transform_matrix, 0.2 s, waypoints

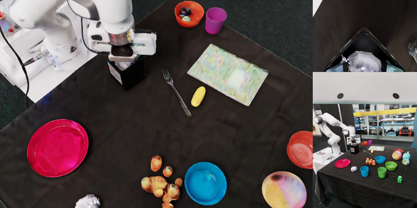R 328 44 114, 0 1 -100, 78 62 1, 56. Camera 749 -270 775, -31 34 -89, 74 67 0
matrix: -0.621 0.784 -0.001 0.328 0.784 0.621 0.011 0.044 0.009 0.007 -1.000 0.114; gripper: 0.056

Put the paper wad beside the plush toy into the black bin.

matrix: -0.622 0.783 0.001 0.330 0.783 0.622 -0.006 0.041 -0.006 -0.003 -1.000 0.112; gripper: 0.069
